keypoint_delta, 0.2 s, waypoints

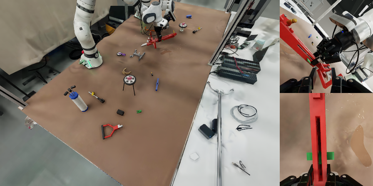R 187 766 1196, 20 97 11, 22 7 -97, 27. L 226 712 1336, -37 5 -93, -61 -77 20, 33. Camera 852, -1 82 57, 100 2 0

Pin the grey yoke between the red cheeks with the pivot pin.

R502493491524495481502495533 L499501498504503499499497501
